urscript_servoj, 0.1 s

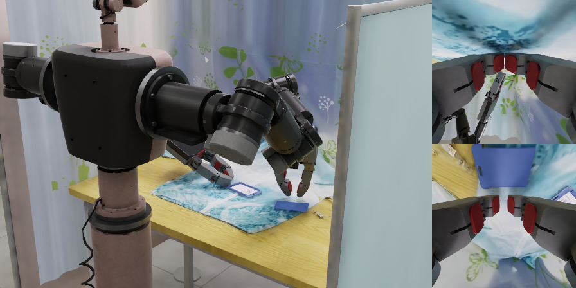R joints -41 96 -145 72 24 -89 34, 571 -193 32, 33 12 -94, -35 94 -1, 24. L joints 7 98 -116 8 -36 64 -90, 534 37 19, 15 -85 -50, 98 18 -1, 3. Camera -843 -989 752, 74 59 -33, 62 -78 0
servoj([-0.7218, 1.6768, -2.5366, 1.2576, 0.4265, -1.5501, 0.5904]) # right
rq_move(197) # right
servoj([0.1192, 1.7041, -2.0286, 0.1457, -0.6245, 1.1191, -1.5701]) # left
rq_move(247) # left

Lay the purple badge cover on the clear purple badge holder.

servoj([-0.7304, 1.6693, -2.5333, 1.2692, 0.4266, -1.5488, 0.5850]) # right
rq_move(187) # right
rq_move(248) # left
